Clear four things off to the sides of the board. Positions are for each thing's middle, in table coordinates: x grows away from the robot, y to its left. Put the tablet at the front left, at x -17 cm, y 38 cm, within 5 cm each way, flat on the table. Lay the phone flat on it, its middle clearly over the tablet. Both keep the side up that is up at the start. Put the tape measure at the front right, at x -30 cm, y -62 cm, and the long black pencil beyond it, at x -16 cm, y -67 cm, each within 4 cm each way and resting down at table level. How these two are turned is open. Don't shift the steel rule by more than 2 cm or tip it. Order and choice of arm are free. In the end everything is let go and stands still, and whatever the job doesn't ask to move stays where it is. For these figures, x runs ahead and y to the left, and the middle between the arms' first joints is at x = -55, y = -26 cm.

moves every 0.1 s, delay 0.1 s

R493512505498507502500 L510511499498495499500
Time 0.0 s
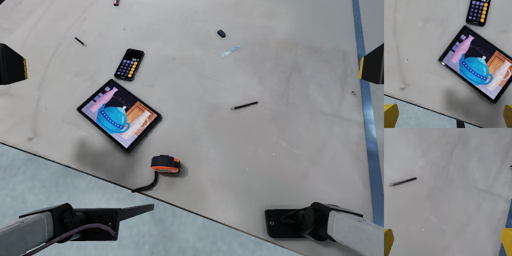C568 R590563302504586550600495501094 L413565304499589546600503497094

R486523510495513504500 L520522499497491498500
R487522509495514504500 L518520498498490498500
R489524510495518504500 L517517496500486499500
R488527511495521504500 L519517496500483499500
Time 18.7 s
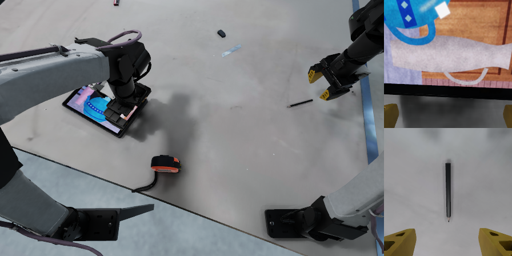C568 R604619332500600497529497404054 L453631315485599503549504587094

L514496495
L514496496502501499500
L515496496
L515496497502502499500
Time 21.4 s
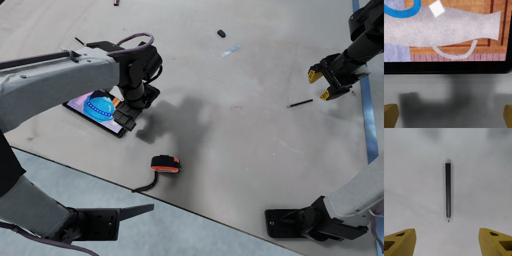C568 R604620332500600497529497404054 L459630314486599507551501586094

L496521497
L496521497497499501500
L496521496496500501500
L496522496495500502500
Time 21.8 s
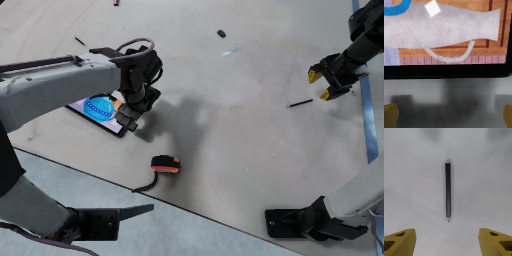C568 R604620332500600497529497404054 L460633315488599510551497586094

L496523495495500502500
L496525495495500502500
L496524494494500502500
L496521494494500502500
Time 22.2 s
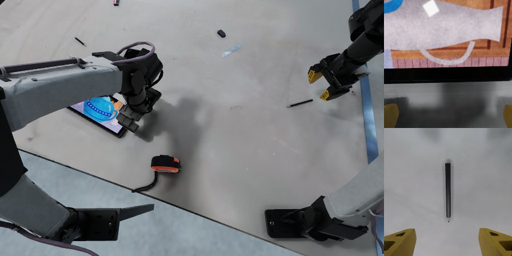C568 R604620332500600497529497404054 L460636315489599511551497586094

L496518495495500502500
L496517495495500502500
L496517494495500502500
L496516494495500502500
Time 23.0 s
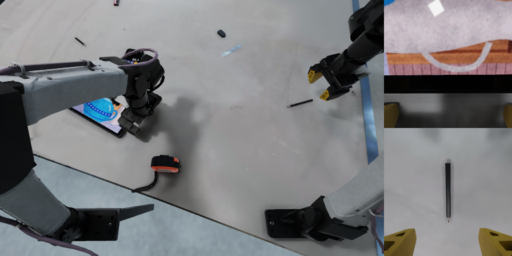C568 R604620332500600497529497404054 L459640314486599507551501586094

L499502500
hold
hold
L499502500
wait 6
L495502503
L492502505
L488502506
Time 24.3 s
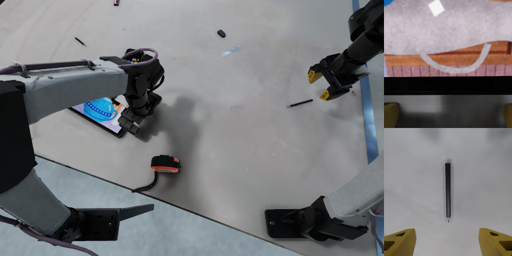C568 R604620332500600497529497404054 L459640314487599507552501586094

L485502507
L481502509500497501500
L480502512500494501500
L474502516501492502500
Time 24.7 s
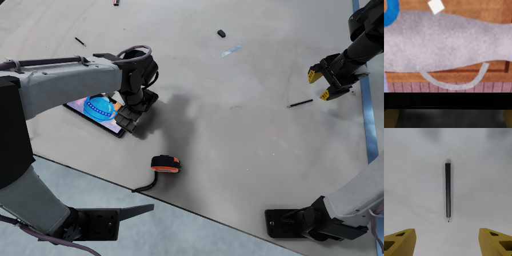C568 R604620332500600497529497404054 L457640316490599505551501586094

L466502520501491504500
L458501521501489506500
L454501522501488507500
L449501523501487507500
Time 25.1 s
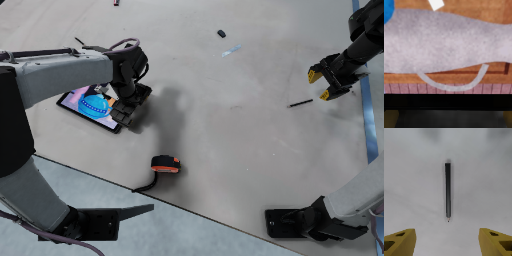C568 R604620332500600497529497404054 L452640321493600504545500589094

L500500500500500500500
L500500500500500500500
L505500493
L504500493
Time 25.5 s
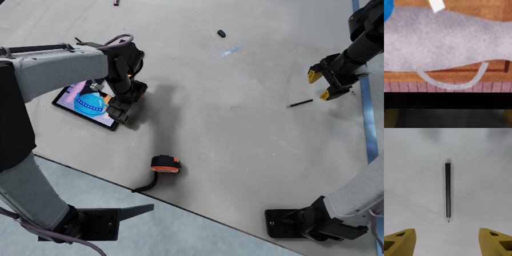C568 R604620332500600497529497404054 L449640324492600504542500591094

L505500493
L505500493
L505500493
L505500493
L505500493
L505500493
L504500495
L503500497
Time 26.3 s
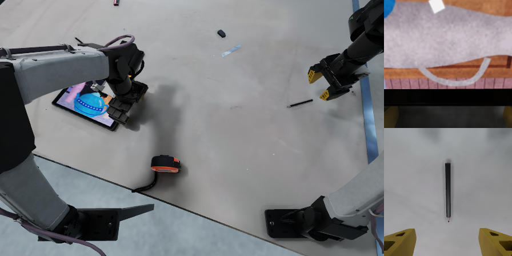C568 R604620332500600497529497404054 L449640323492600504543500590094

L502500498
L501500498
L494500500501500503500
L487500503502500506500
L476500510501496506500
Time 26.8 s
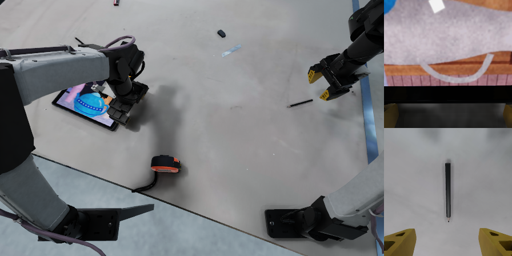C568 R604620332500600497529497404054 L450640322492600504543500590094

L466500517501491505500
L456499523501488505500
L446499529501485505500
L449500527502487507500
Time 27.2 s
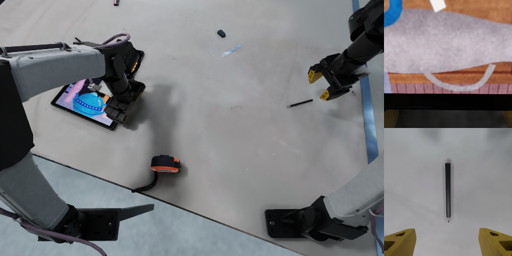C568 R604620332500600497529497404054 L447640324493600503541501591094

L443500527502486508500
L439500526502485509500
L443500524502486509500
L438500523502485509500
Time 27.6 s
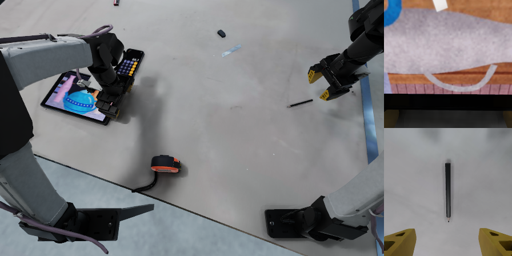C568 R604620332500600497529497404054 L437640330495600501530500596094

L435500521501484510500
L439499519501486510500
L435500517501485510500
L432500516501484510500
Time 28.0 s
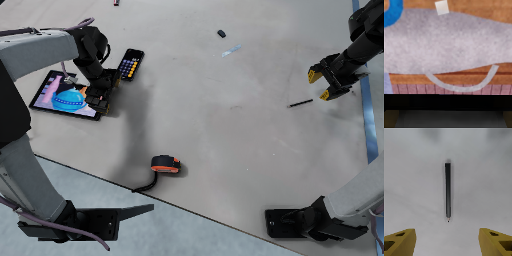C568 R604620332500600497529497404054 L427640335495600500520501598094

L437500514501485510500
L433500512500484510500
L430499510500483510500
L435500509500485510500
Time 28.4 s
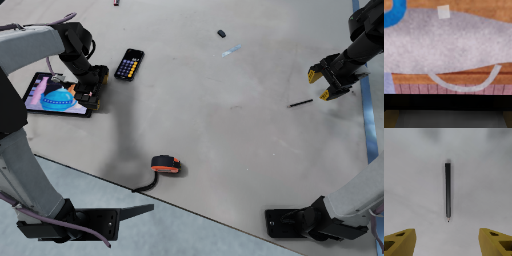C568 R604620332500600497529497404054 L417640338495600499510501600094

L431500507500484510500
L430500505499483510500
L435500504499485510500
L432500502500484510500
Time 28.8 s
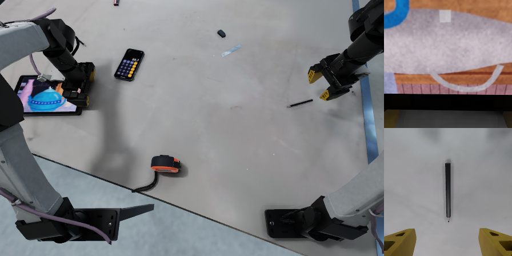C568 R604620332500600497529497404054 L405640341495600499499501600094

L433500500499484510500
L435500498499484509500
L444500497499487509500
L448500495499489509500
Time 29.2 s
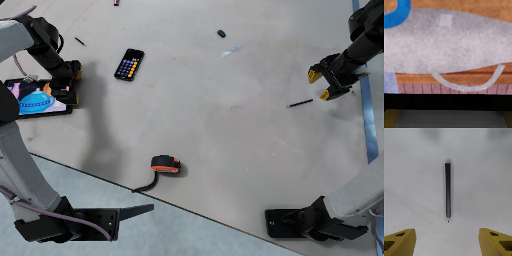C568 R604620332500600497529497404054 L395640342495600498489501599094

L452500494498490509500
L452500493498491509500
L451500493498491509500
L453500492498491509500
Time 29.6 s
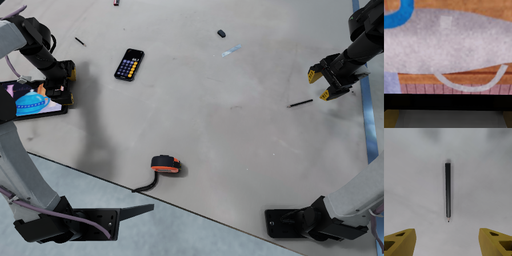C568 R604620332500600497529497404054 L391640342495600498486501599094

L454500492498492510500
L455500492498492510500
L455500492498492509500
L455500492498492509500
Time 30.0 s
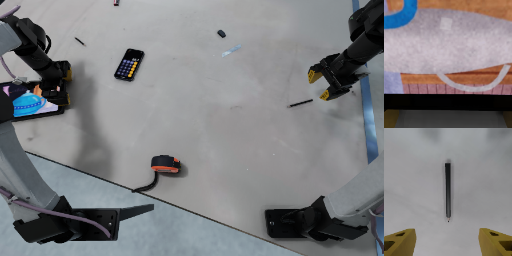C568 R604620332500600497529497404054 L388640341495600498483501599094

L458500492498493509500
L461500493498494509500
L463500493498494509500
L464500494498494509500
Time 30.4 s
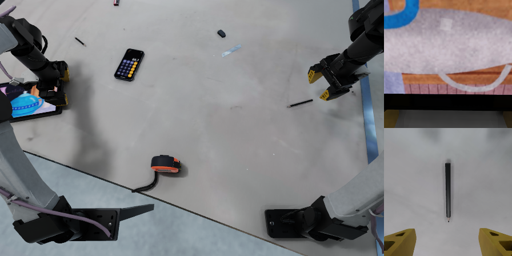C568 R604620332500600497529497404054 L386640341495600498482501598094

L464500494498494509500
L464500494498494509500
L467500493498495509500
L477500494498497508500
L485500496498498507500
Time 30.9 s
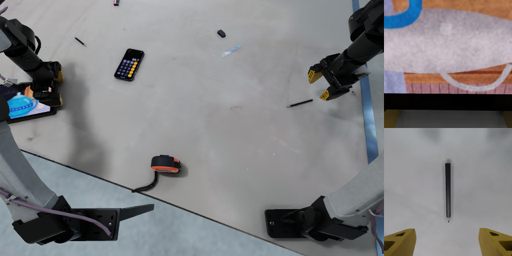C568 R604620332500600497529497404054 L380640340492600497478501598094

L490500497498499505500
L491500498498499504500
L493500499499499503500
L495501499
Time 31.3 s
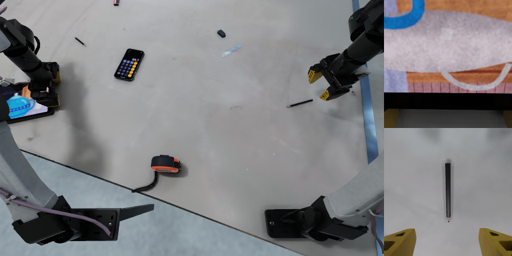C568 R604620332500600497529497404054 L378640339489599496478501597094

L496501499
L497501498
L498501499
L498501499
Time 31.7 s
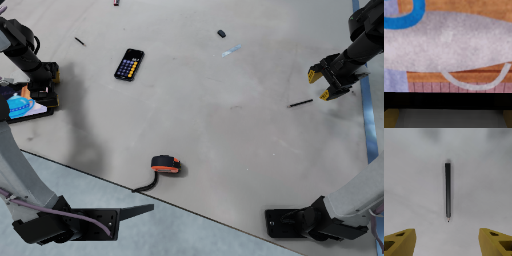C568 R604620332500600497529497404054 L377640339488599496478502597094

hold
hold
hold
hold
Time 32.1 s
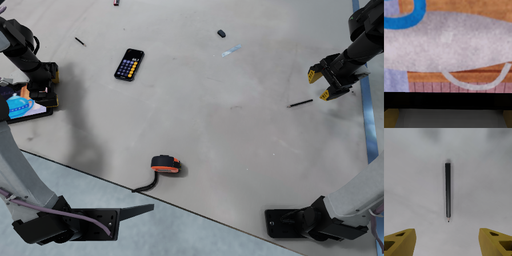C568 R604620332500600497529497404054 L377640339487599495477502597094

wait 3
R488499494501492501540 L505498501
R476499488501484501540 L509495502
R467498483502478501519 L510480506504500501500
R464491484504476501500 L511466511509500503500
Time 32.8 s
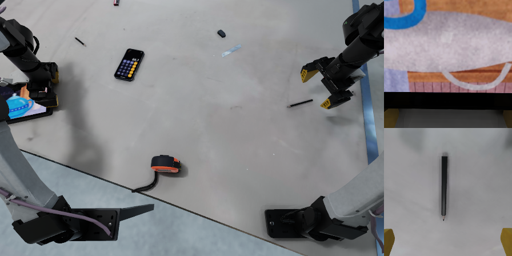C568 R600622329499600495536495407093 L377640339487599495477502597094

R473488488505480501500 L511461512510500503500
R472490486504479501500 L518457515510506504500
R468493484504476501500 L524455520511512504500
R463493481504473502500 L531458522511519503500
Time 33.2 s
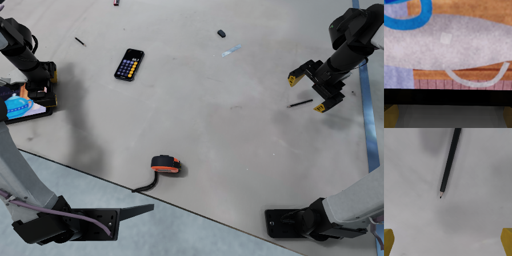C568 R592621326500600497553497415093 L376639339486599496476501597094

R462491481505472502500 L537463523509524502500
R462491481505472502500 L543468523508528500500
R462493481504472502500 L544471523507529500500
R461494481504472502500 L543471522507530500500
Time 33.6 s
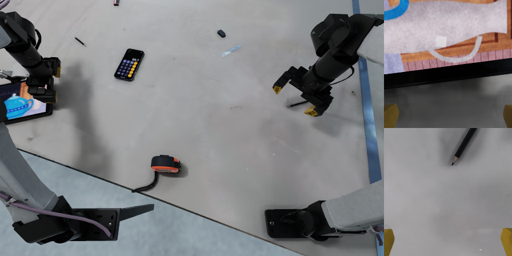C568 R580620320501600500574499433093 L379635341481598501489497599094

R462495480503472503500 L543469523508530499500
R462494480503472503500 L543468522508530499500
R462494480504472503500 L544468522508530499500
R462495480504472503500 L546469522507531499500
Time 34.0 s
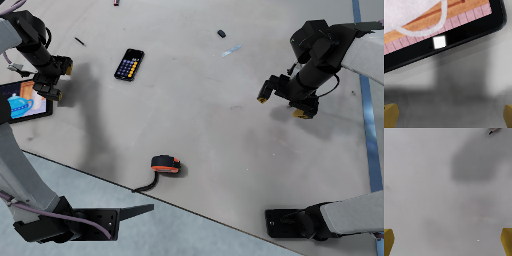C568 R566619313500600502592501460093 L385636345480598505514498599094

R462495479504472503500 L547469522507531498500
R463495479503472503500 L547470522508531498500
R463495479503472503500 L547470521508531497500
R463496479503472503500 L548469520507531497500
